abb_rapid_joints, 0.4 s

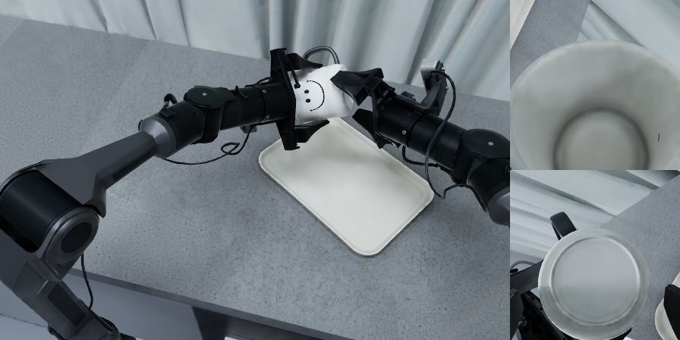R joints 18 95 -75 89 34 -33, 423 -20 217, 56 79 -24, 20 -42 -88, 100. L joints -21 93 -71 -90 22 -35, 435 38 196, 69 -66 -30, 62 33 71, 88. Camera -114 -4 720, 57 16 -81, 27 -96 0
T_ROB_R: MoveAbsJ [18.1,94.7,-75.2,89.1,34.2,-32.8], vmax, fine, tool0;
T_ROB_R: g_MoveTo 99.8;
T_ROB_L: MoveAbsJ [-20.8,93.0,-71.3,-90.2,21.8,-35.3], vmax, fine, tool0;
T_ROB_L: g_MoveTo 87.6;

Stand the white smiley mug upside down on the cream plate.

T_ROB_R: MoveAbsJ [20.8,100.2,-80.9,89.5,31.0,-32.7], vmax, fine, tool0;
T_ROB_R: g_MoveTo 96.3;
T_ROB_L: g_MoveTo 46.9;
